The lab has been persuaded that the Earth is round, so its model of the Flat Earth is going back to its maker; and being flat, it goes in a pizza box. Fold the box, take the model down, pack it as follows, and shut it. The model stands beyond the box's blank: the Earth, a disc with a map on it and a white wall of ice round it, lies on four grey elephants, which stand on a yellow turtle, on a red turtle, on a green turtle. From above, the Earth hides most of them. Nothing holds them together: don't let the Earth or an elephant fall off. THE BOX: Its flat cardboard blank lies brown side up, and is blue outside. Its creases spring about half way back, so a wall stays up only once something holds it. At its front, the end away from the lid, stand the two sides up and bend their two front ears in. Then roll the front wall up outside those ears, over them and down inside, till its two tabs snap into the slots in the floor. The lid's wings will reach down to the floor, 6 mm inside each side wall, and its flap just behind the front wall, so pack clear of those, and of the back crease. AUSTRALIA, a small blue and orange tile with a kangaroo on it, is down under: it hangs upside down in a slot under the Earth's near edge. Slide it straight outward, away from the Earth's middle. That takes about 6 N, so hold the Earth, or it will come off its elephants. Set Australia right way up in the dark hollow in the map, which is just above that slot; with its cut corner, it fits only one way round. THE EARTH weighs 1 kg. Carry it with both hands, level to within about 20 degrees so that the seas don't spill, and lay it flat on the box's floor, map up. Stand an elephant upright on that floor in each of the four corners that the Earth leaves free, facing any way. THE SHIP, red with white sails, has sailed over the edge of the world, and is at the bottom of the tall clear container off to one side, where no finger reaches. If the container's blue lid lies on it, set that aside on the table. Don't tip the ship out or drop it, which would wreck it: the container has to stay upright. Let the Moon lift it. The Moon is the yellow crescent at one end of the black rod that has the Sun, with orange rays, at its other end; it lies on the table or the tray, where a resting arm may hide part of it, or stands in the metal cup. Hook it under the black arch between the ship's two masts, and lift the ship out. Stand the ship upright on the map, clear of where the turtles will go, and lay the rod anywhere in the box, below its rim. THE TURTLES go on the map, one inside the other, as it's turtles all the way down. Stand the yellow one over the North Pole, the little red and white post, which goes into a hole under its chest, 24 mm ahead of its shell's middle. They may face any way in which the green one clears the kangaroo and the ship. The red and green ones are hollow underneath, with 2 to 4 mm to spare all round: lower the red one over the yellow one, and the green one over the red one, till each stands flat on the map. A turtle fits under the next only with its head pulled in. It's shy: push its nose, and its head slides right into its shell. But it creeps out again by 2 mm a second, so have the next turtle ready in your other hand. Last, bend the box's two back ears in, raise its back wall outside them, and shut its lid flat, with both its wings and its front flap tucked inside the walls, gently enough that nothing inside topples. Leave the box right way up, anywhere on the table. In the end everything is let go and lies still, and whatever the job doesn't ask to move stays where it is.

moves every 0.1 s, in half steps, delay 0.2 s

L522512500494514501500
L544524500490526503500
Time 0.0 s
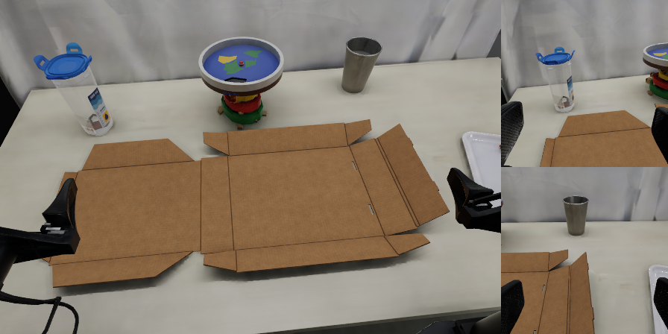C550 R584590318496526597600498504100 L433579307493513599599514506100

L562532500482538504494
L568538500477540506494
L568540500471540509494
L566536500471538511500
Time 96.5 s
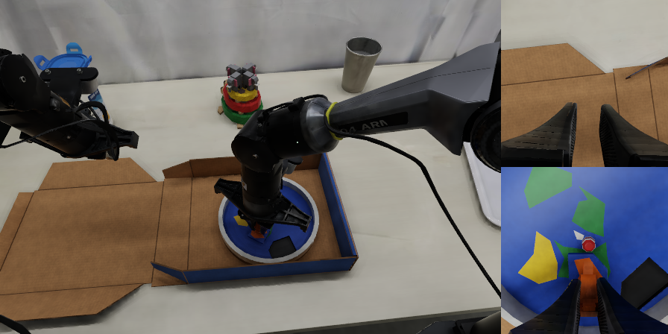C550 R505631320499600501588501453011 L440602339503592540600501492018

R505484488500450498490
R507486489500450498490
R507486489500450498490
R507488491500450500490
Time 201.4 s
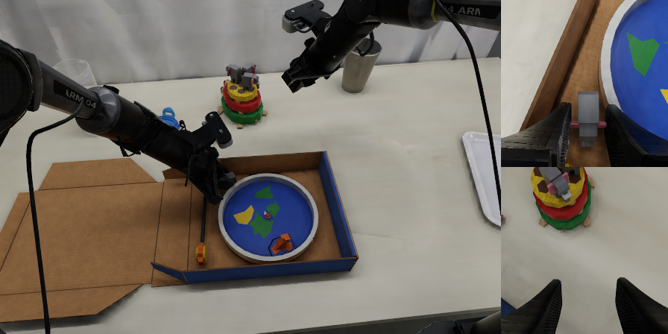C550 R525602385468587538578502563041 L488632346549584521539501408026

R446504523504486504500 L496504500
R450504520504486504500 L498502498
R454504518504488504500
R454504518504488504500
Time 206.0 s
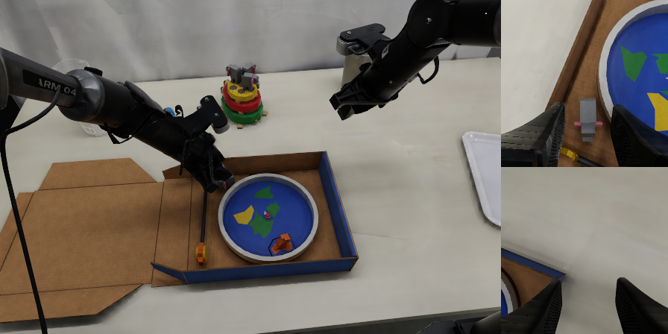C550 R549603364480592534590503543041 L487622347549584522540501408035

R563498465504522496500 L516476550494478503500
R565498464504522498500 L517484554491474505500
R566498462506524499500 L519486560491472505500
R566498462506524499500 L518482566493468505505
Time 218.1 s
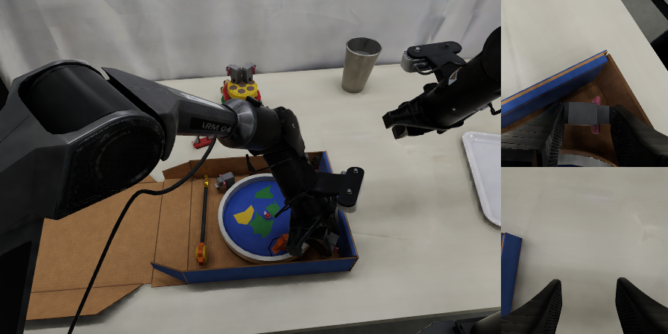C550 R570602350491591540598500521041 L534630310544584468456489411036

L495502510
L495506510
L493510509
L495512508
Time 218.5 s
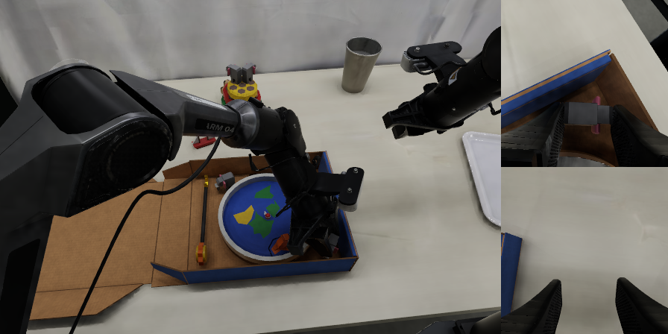C550 R570602350491591540598500521041 L534630310543583466456487411036

L497512508
L497512508
L497508508
L499504510
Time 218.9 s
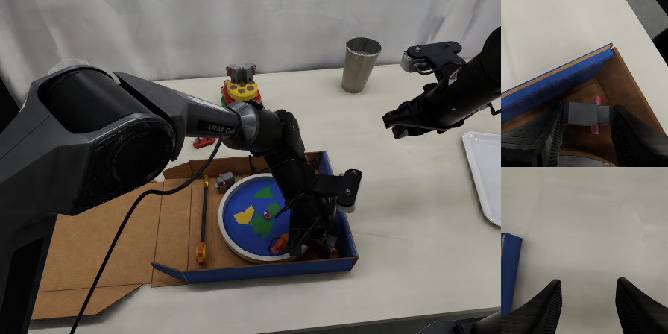C550 R570602350491591540598500521041 L533632310543584465456485411036

L499504510
L499504510
L499502510
L499502508
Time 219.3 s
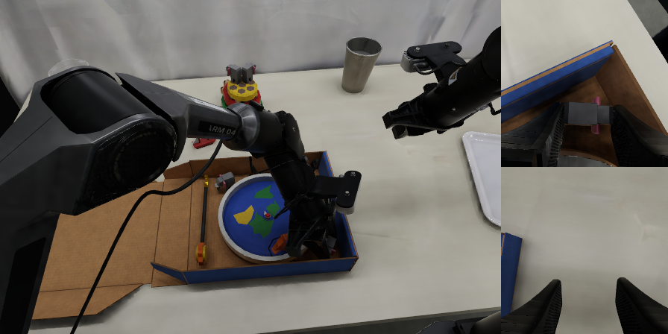C550 R570602350491591540598500521041 L533632310542584465456486411036

L500502504
hold
L500504504
L500506502
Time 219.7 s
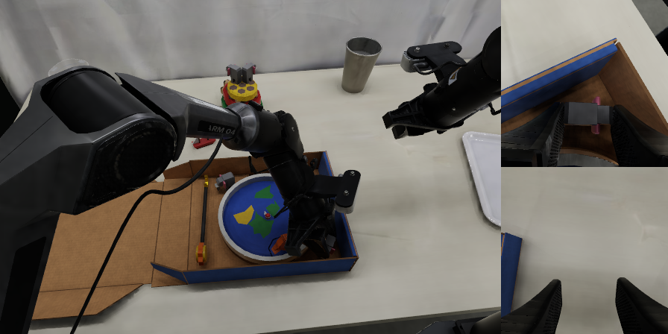C550 R570602350491591540598500521041 L533633310543584466456486411036

L500506502
L498504500
L498504500
L498504498
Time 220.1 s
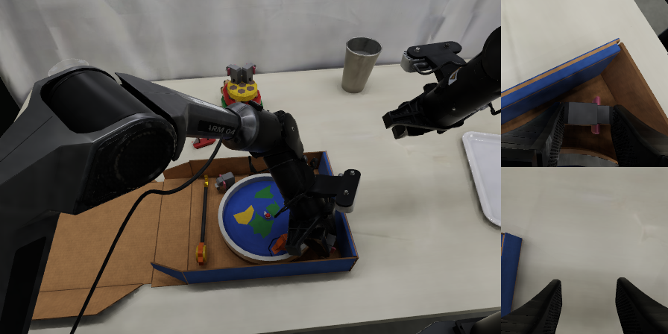C550 R570602350491591540598500521041 L534633311543584467456487411036

L498504498
L498504498
L498504498
L498504498
hold
L498504498
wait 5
L498500500
L500496500
L498498500
hold
hold
hold
L500498500502500500514
L500498500500500500510
L500498498500500500508
L502494500
L504490500
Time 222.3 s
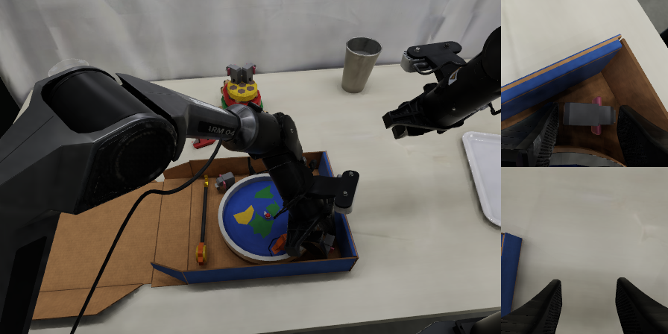C550 R570602350491591540598500521041 L533634311543584467457487411045

L504492500
L502492500
L502492502
L502482500
L502470500
L502462500
L500462500
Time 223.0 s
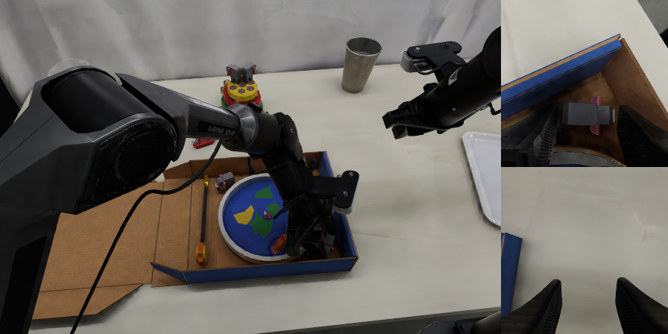C550 R570602350491591540598500521041 L533632311543584467457487411045

L500446504
L497432506500498500500
L487436531502488500500
L477450554502476500500
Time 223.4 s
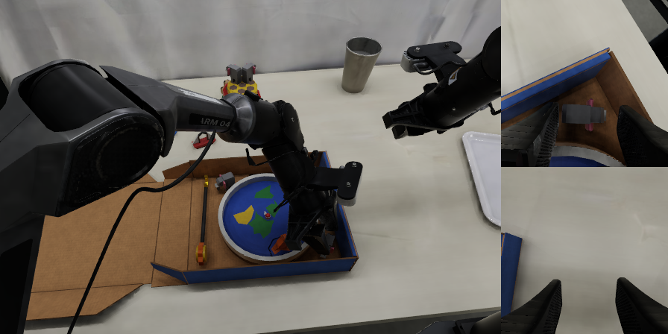C550 R570602350491591540598500521041 L533625311543584467457487411045

L470466566502472500500
L470474568502472500500
L474478566504472500500
L476478566504472498500
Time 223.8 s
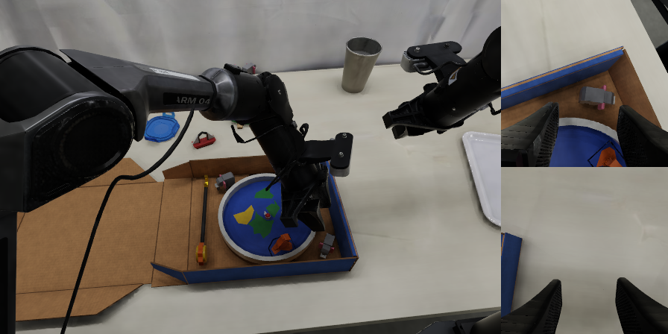C550 R570602350491591540598500521041 L529619318546584473468487406045

L476476568504472498500
L474476572506472497500
L473474576506472497500
L473474576508470497500
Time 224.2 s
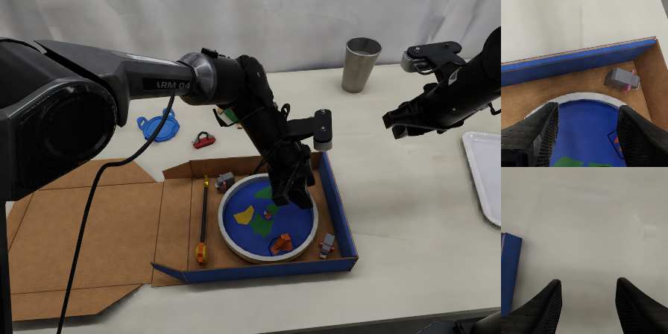C550 R570602350491591540598500521041 L525617328549585480482487402045

L473476576508470497500
L473476574508472497500
L471474580508470497500
L468472584508470497500
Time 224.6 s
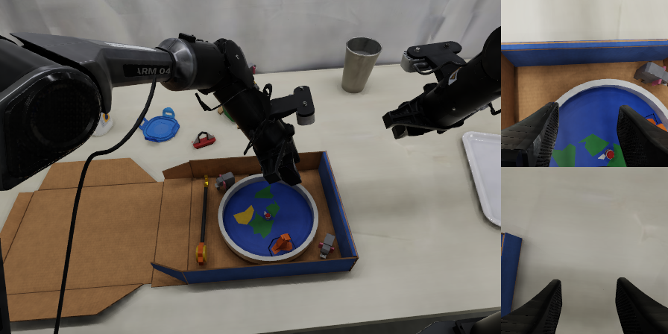C550 R570602350491591540598500521041 L520614338552585489497489401045

L466472587509468495500
L464474587509468495500
L464476587509468495500
L466478587509468495500
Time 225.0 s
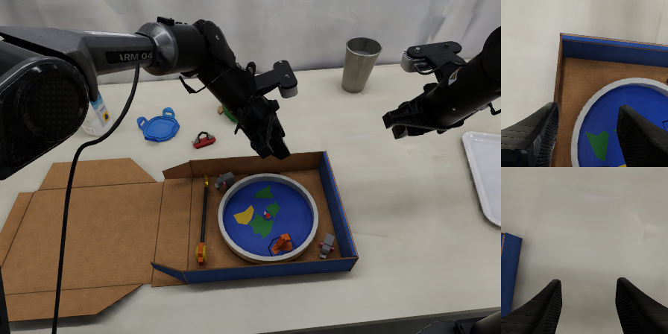C550 R570602350491591540598500521041 L514610351554584501513493401045

L464480587509470495500
L464482587509470495500
L462482587509470495500
L464480587509470495500
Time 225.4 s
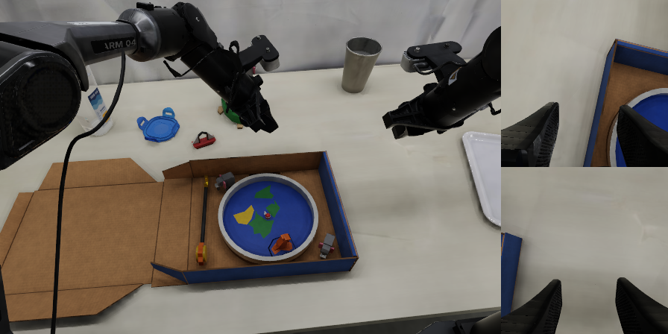C550 R570602350491591540598500521041 L509606364555582513529496404045

L462480587509470493500
L462478587509472493500
L462480587511472493500
L462482587511472493500
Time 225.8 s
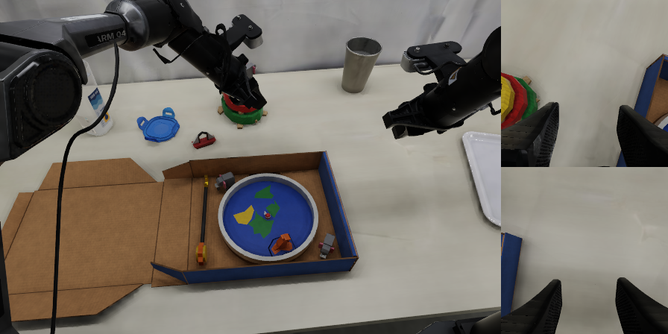C550 R570602350491591540598500521041 L503603377555580525543498410045

L465488581509474493500
L467492577509476493500
L467498573509478493500
L472500566507480495500
